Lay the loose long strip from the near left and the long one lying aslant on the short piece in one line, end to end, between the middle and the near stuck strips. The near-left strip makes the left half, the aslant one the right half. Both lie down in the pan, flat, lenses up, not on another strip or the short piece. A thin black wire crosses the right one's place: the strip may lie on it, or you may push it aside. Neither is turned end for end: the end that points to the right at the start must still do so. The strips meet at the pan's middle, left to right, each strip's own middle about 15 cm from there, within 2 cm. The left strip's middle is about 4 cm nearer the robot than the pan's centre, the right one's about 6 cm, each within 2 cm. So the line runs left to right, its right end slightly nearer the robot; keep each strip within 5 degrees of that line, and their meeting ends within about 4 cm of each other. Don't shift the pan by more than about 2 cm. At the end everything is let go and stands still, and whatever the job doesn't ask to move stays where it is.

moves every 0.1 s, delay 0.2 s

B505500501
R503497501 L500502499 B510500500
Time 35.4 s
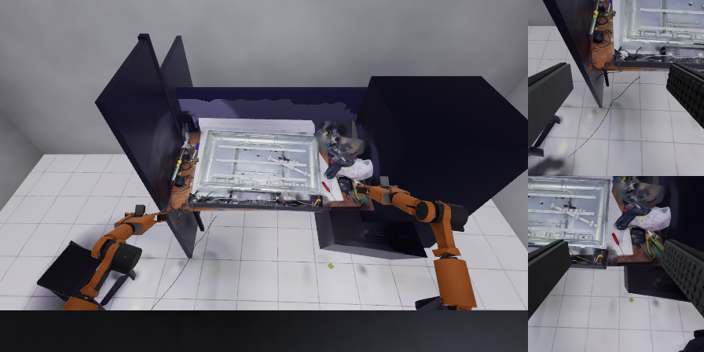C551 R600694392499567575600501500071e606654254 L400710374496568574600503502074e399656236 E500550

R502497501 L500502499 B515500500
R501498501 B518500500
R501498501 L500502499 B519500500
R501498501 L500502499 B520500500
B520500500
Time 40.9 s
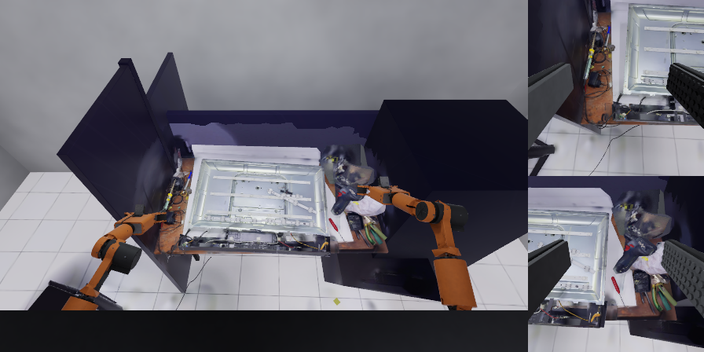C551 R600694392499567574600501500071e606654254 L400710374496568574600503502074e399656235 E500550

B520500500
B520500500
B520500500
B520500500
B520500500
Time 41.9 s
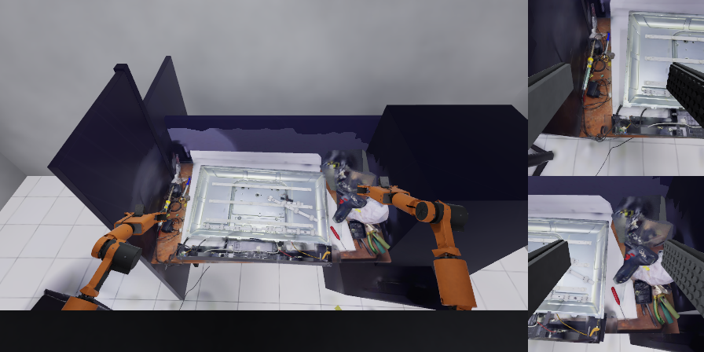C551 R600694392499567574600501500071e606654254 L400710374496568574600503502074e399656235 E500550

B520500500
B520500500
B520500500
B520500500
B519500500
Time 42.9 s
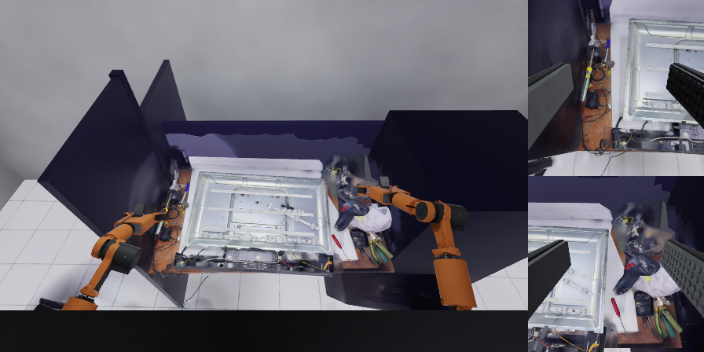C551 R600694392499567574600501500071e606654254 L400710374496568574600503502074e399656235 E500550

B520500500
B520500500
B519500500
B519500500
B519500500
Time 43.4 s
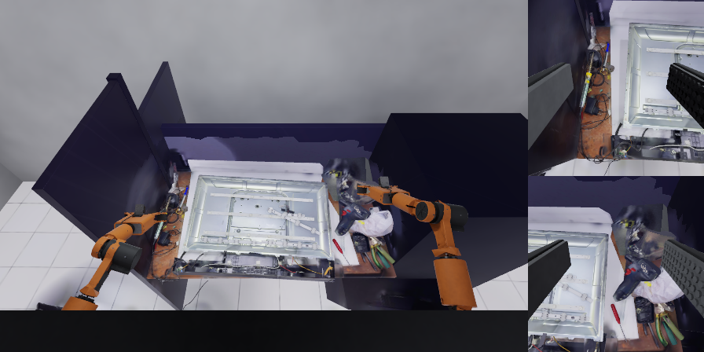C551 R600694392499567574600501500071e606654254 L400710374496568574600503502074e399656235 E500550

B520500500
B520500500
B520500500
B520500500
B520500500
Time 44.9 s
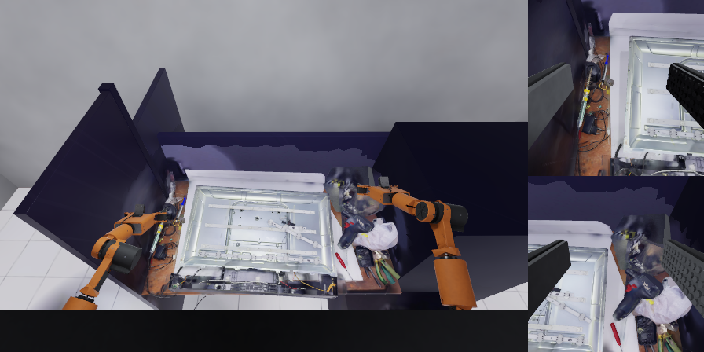C551 R600694392499567574600501500071e606654254 L400710374496568574600503502074e399656235 E500550

B519500500
B519500500
B519500500
B520500500
B520500500
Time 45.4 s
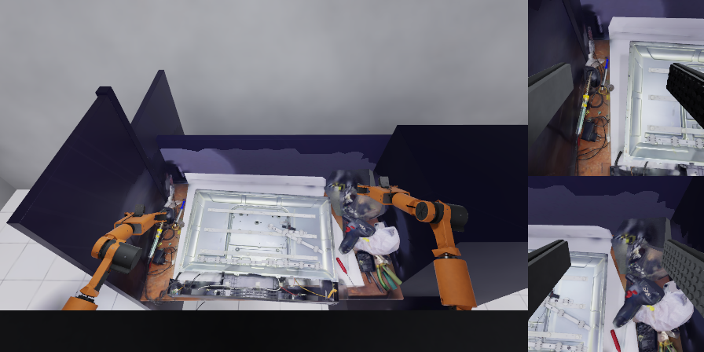C551 R600694392499567574600501500071e606654254 L400710374496568574600503502074e399656235 E500550

B520500500
B520500500
B520500500
B519500500
B519500500
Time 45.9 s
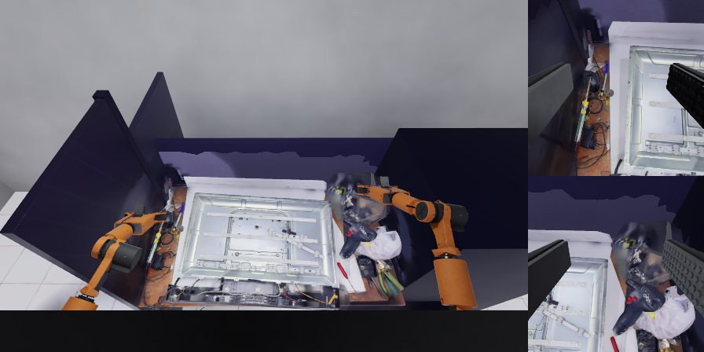C551 R600694392499567574600501500071e606654254 L400710374496568574600503502074e399656235 E500550

B519500500
B520500500
B520500500
B520500500
B520500500
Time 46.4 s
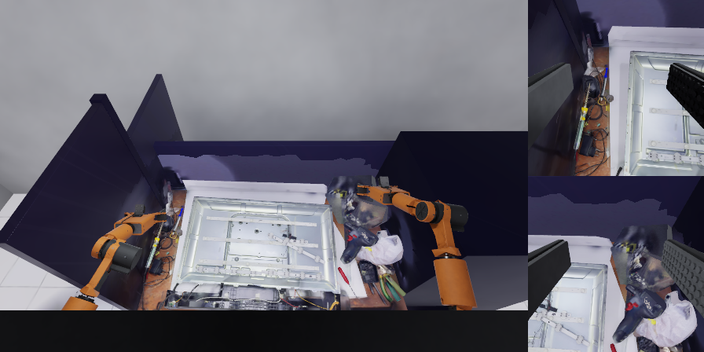C551 R600694392499567574600501500071e606654254 L400710374496568574600503502074e399656235 E500550

B520500500
B520500501
B519500500
B519500500
B519500500
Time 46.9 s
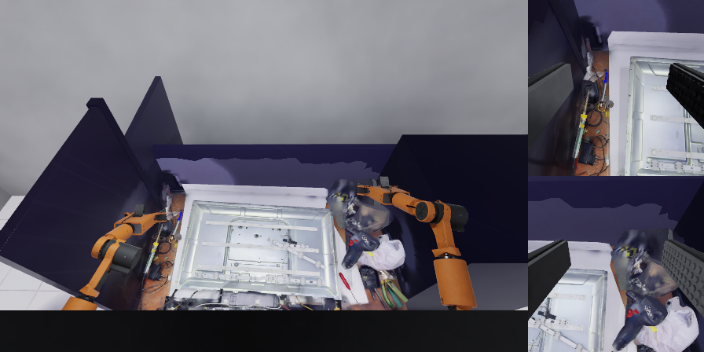C551 R600694392499567574600501500071e606654254 L400710374496568574600503502074e399656235 E500550

B515500500
B510500500
B505500500
hold
hold
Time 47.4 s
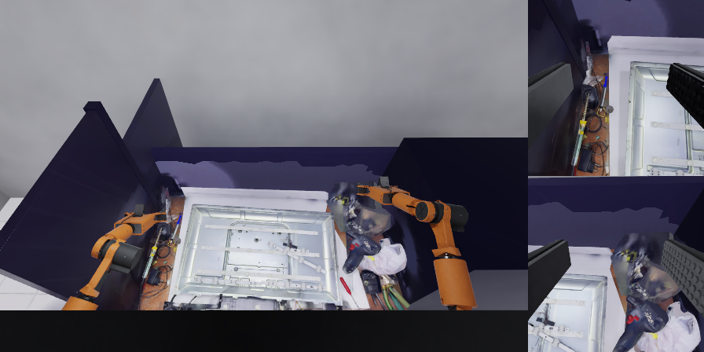C551 R600694392499567574600501500071e606654254 L400710374496568574600503502074e399657235 E500550

hold
R500507500e500507500 L500507500e500507500
R500514500e500514500 L500514500e500514500
R500518500e500517500 L500517500e500517500
R500518500e500517500 L500517500e500517500
R500517500e500518500 L499518500e500518500
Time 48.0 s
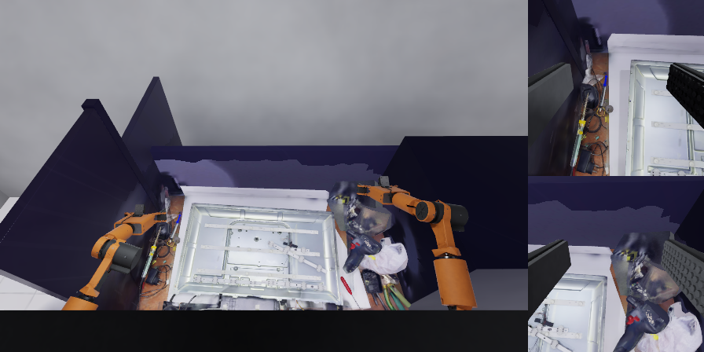C551 R600694392499567575600501500071e606654254 L400710374496568574600503502074e399656235 E500550

R500517500e500518500 L500518500e500518500
R500518500e500517500 L501517500e500517500
R500518500e500517500 L500517500e500517500
R500517500e500517500 L499518500e500517500
R500517500e500517500 L500517500e500517500
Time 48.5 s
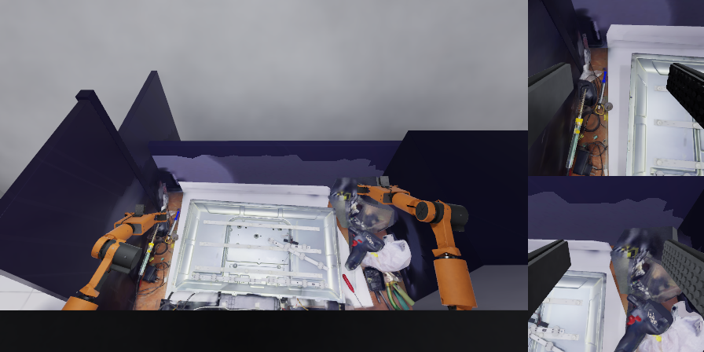C551 R600694392499566575600501500071e606654254 L400710374496568573600503502074e399656235 E500550

R500517500e500518500 L500517500e500518500
R500517500e500518500 L500518500e500518500
R500518500e500517500 L500517500e500517500
R500518500e500517500 L500517500e500517500
R500518500e500517500 L500517500e500517500
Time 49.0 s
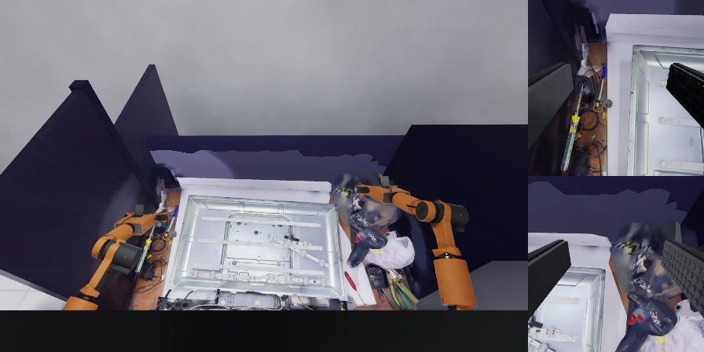C551 R600694392499566575600501500071e606654254 L400710374496568573600503502074e399656235 E500550

R500517500e500517500 L499517500e500517500
R500517500e500518500 L500518500e500518500
R500518500e500518500 L500518500e500518500
R500517500e500517500 L500517500e500517500
R500517500e500517500 L500517499e500517500
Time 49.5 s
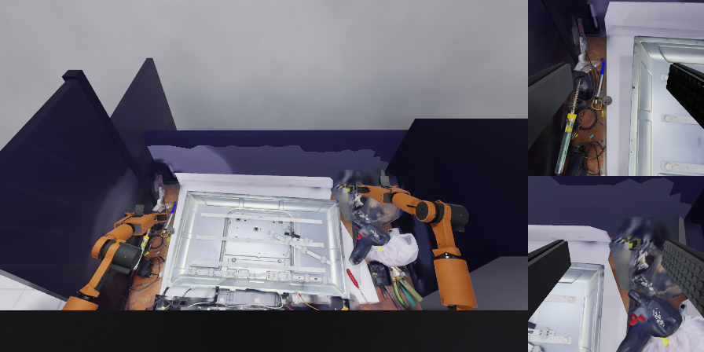C551 R600694392499566575600501500071e606654254 L400710374496568573600503502074e399656235 E500550

R500518500e500517500 L499517499e500517499
R500518500e500517500 L500518500e500518500
R500517500e500518500 L500518500e500518500
R500517500e500518500 L500517500e500518500
R500517500e500517500 L500517500e500517500
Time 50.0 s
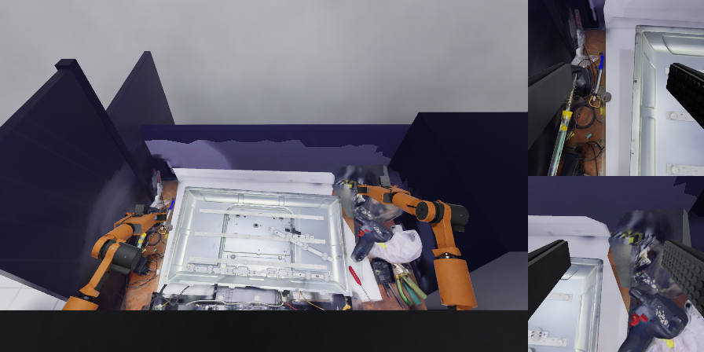C551 R600694392499566575600501500071e606653254 L400710374497568574600503502074e399656235 E500550

R500517500e500517500 L500517500e500517500
R499517500e500517500 L500518500e500517500
R500518500e500517500 L500518500e500517500
R500512500e500511500 L500511500e500511500
R500505500e500506500 L500505500e500506500
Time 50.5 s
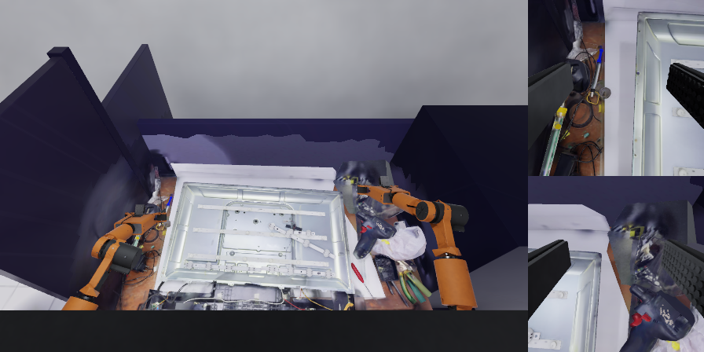C551 R600694392499566575600501500071e606653254 L400710374496568573600503502074e399656235 E500550

R500502500e500504501 L499502500e500504500
R500502501e500505501 L499502500e499505500
R500503500e501506501 L500503500e499506500
R500503500e500504500 L500504500e500504500
R500503500e500503500 L500502500e500503500
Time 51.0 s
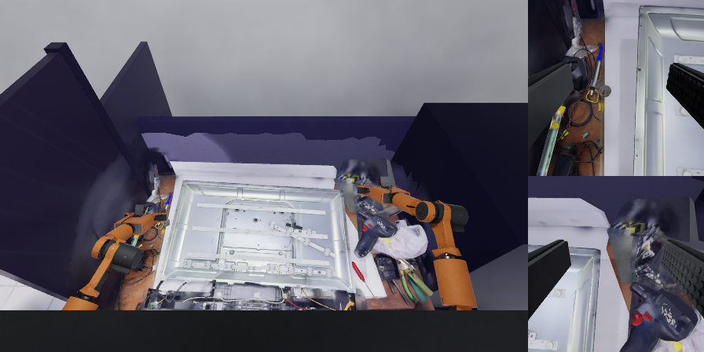C551 R600694392499567574600501500071e606653254 L400710374496568574600503502074e399656235 E500550

R499503500e500504500 L500503499e500504500
R500503500e500505501 L500503499e500505500
R500503500e501506501 L500503500e500506500
R500504500e500504500 L500503500e500504500
Re500503500 L500502500e500503500
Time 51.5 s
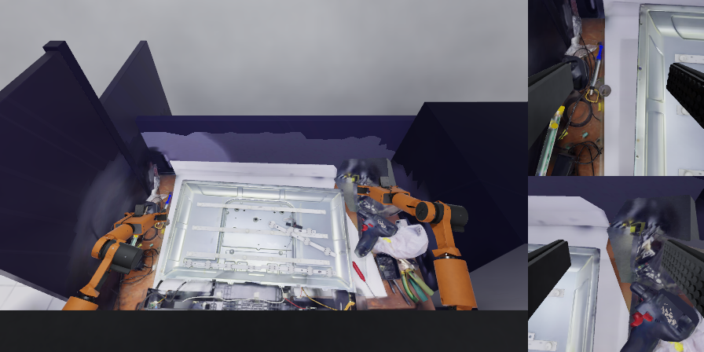C551 R600694392499567575600501500071e606653254 L400710374496568574600503502074e399656235 E500550

R500502500e500504501 L500503500e500504500
R499503500e500505501 L500503500e499505500
R500503500e501506501 L499503500e499506500
R500504500e501504500 L499503500e500504500
R500503500e500503500 L500503500e500503500
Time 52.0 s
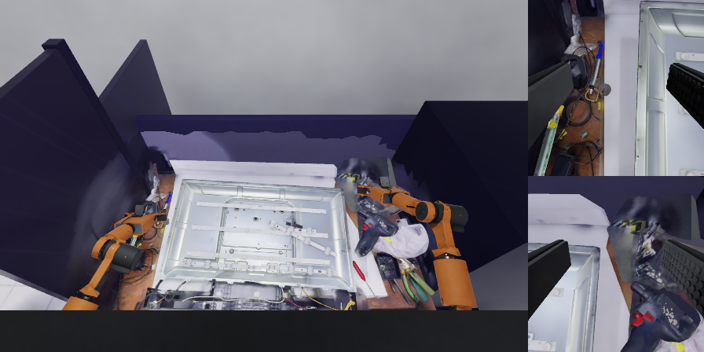C551 R600694392499567575600501500071e606653254 L400710374496568574600503502074e399656235 E500550

R500503500e500504500 L500503500e500504500
R500502500e500505501 L500502500e500505500
Re500505501 Le499505500
Re500503500 Le500503500
Re500501500 Le500501500
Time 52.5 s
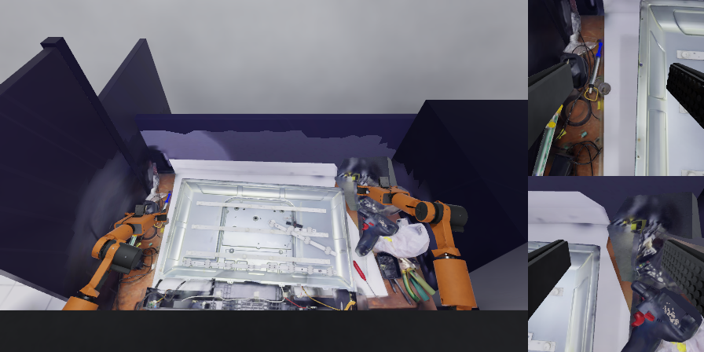C551 R600694392499567575600501500071e606653254 L400711374496568573600503502074e399656235 E500550

Re500501500 Le500501500
Re500501500 Le500501500
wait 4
R495503497499498499465 L505503496499502501460
R491506493498497498465 L510505493498504502460
R487510487497495497474 L516507489497508505460
R482513483496492495493 L521509485496512507476
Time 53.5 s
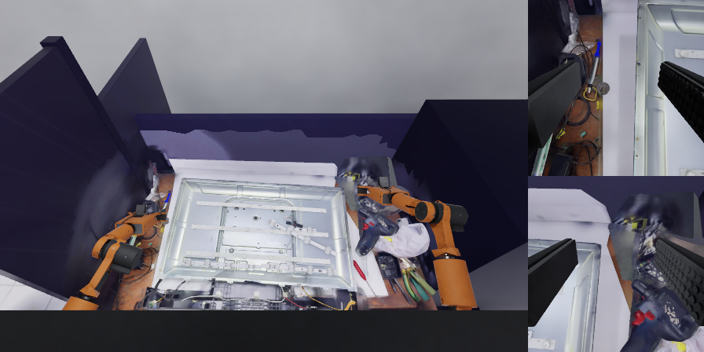C551 R599695391498567574600500502043e606654254 L402711373497569573600504500043e397656235 E500550

R478515481494489494500 L526511481494516508494
R477517479492487493500 L528512480493519509500
R475518477492486492500 L530513479492521511500
R474519476491485491500 L531514478492523513500
R473520476490483490500 L532514478492525513500
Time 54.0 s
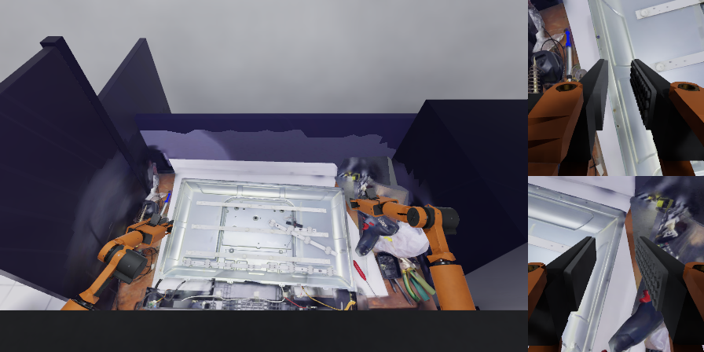C551 R587704379492577564596489525034e607654252 L417717362507577563592519466019e389655237 E500550

R473520476490482490500 L533515477491526513500
R473520477490483490500 L532514478490526514500
R473521477490483490500 L532513478490526514500
R474521478490482490500 L532513479491525513500
R475521479490483490500 L530513480491525513500
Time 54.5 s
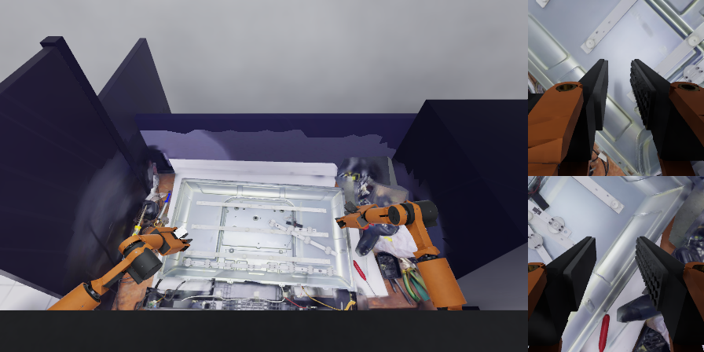C551 R572715366490589544579480558034e607653258 L436725350512590543557529423019e382651251 E500550

R476521482491484491500 L529513482492523513500
R477521484492485492500 L528512483493521512500
R480521486493487493500 L526511484493519510500
R482521488494489493500 L524511487494517508500
R486520493495492495500 L522511488496513506500e532506501
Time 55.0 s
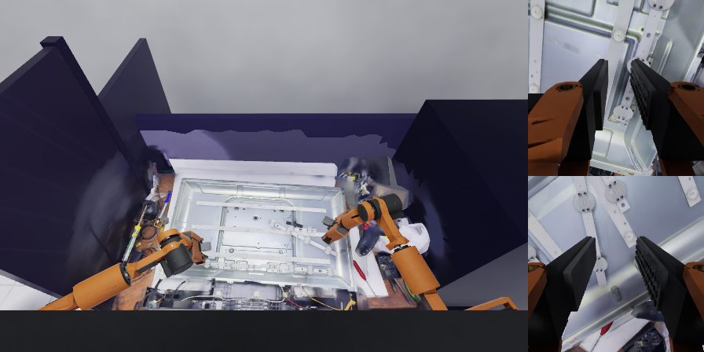C551 R561725357495596528556480580034e602652265 L450732340505597525516524404019e389650265 E500550

R488519497496493496500 L519511490497509505500e534509493
R493516502498496498500 L514512493497505503500
R497513505 L508511499
R499509504 L503508503e513504493
R499506503 L501506503e512505490
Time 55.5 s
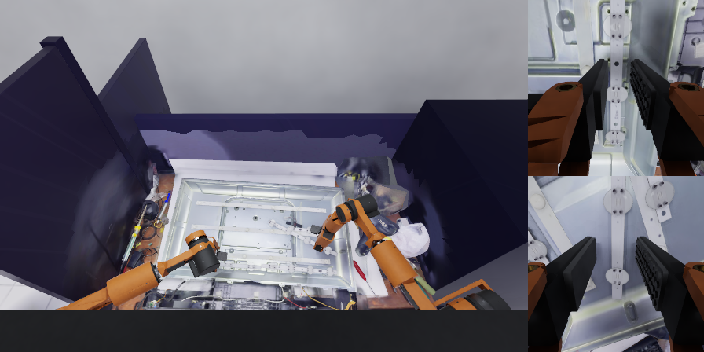C551 R555736354499598520544482588034e595650270 L459738335500598518495518402019e402651268 E500550

R499503502 L501503500
hold
hold
hold
R498505499501499499495 L499506500
